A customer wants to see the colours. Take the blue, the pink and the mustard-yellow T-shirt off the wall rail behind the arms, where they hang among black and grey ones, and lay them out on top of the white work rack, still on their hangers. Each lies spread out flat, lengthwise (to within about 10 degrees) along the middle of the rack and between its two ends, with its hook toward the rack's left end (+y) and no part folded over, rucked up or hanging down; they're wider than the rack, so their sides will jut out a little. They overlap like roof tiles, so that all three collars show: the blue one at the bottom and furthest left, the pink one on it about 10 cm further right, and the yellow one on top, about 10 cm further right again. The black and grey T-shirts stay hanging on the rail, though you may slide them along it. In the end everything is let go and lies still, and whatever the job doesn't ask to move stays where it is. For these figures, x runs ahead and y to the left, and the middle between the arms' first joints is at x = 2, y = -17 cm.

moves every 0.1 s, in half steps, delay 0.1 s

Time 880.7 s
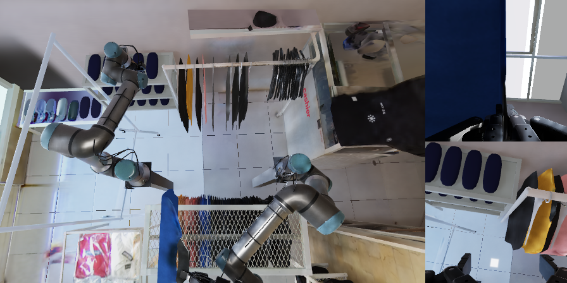C575 R380814436506598520598491518088 L467736183406509534491400501007

L506508501500500498493
L514518501501500496493
L520528502502500492493
L528532502502500490493
L530536502500500490493
L533538501500500490493
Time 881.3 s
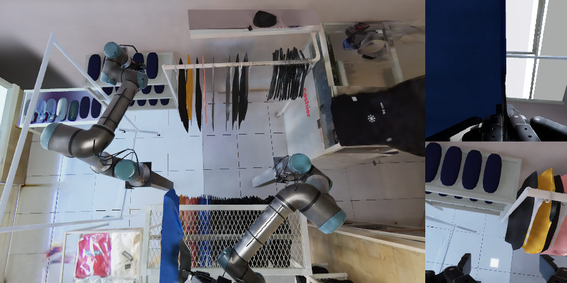C575 R380814436506598520598491518088 L469739183407511534488401500007

L530534502500500490493
L533530501501500488493
L536528502501500486493
L540526503499500484493
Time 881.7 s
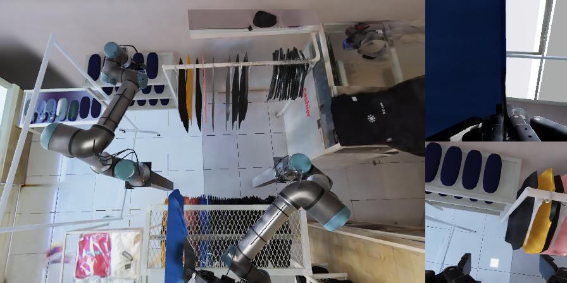C575 R380814436506598520598491518088 L473743183407516534483401500007

L543526501499500484493
L545526501500500482493
L545526501500500482493
L539522500499500485493
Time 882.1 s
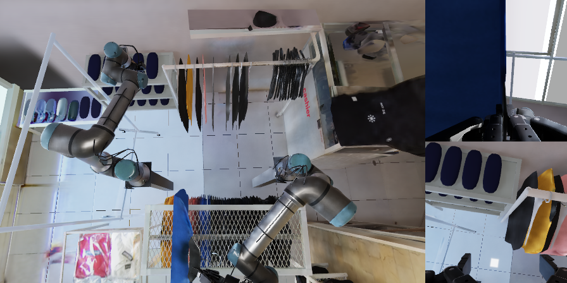C575 R380814436506598520598491518088 L477746183408522534477403500007

L536522502501500488493
L536524502500500490493
L536528502500500490493
L538530502500500490493
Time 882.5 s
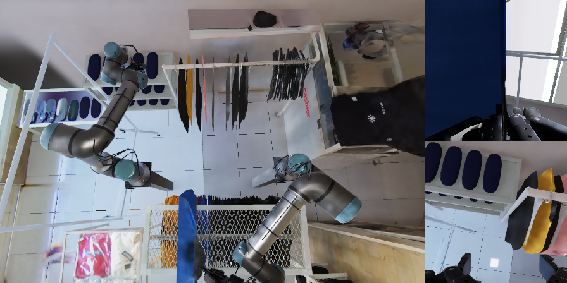C575 R380814436506598520598491518088 L481749183410527534472404500007

L539532500500500490493
L539532500500500492493
L539532500500500492493
L536530502500500492493
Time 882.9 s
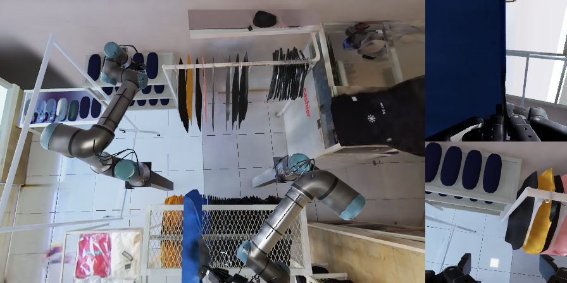C575 R380814436506598520598491518088 L486753183411531534467405500007

L536530502500500492493
L536532502500500492493
L538532502500500492493
L539534500500500492493
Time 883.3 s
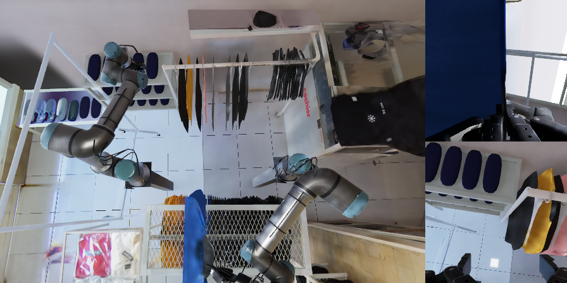C575 R380814436506598520598491518088 L490756183412533534465407500007

L539534500500500492493
L539534500499500494493
L538534502499500494493
L536532502501500494493
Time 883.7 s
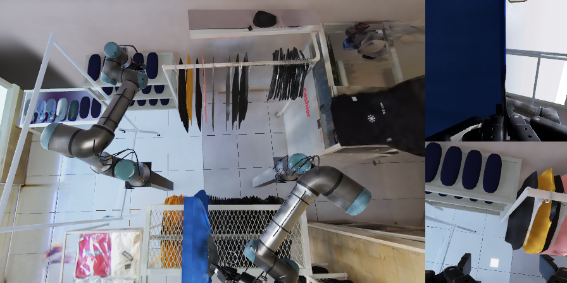C575 R380814436506598520598491518088 L495761183413537534461408500007

L536532502501500494493
L536532502501500494493
L536534502499500494493
L536534502499500494493
